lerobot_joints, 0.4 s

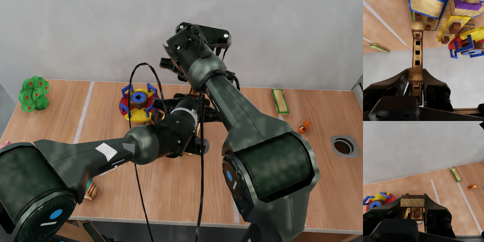R joints 25 94 -81 -23 59 47, 392 -46 196, 52 -11 -85, -23 -97 -1, 31. L joints -44 84 -43 89 27 73, 345 -36 161, 83 -16 -53, 19 98 1, 31. Camera -112 -31 712, 58 3 -81, 6 -100 0
{"right_j1.pos": 24.7, "right_j2.pos": 94.4, "right_j3.pos": -80.7, "right_j4.pos": -23.3, "right_j5.pos": 58.9, "right_j6.pos": 47.2, "right_grip.pos": 31, "left_j1.pos": -44.4, "left_j2.pos": 83.6, "left_j3.pos": -43.2, "left_j4.pos": 88.7, "left_j5.pos": 26.6, "left_j6.pos": 73.1, "left_grip.pos": 31}

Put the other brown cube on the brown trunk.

{"right_j1.pos": 25.2, "right_j2.pos": 94.0, "right_j3.pos": -80.3, "right_j4.pos": -20.5, "right_j5.pos": 61.8, "right_j6.pos": 46.7, "right_grip.pos": 0, "left_j1.pos": -44.3, "left_j2.pos": 84.5, "left_j3.pos": -44.0, "left_j4.pos": 90.2, "left_j5.pos": 27.8, "left_j6.pos": 72.1, "left_grip.pos": 0}
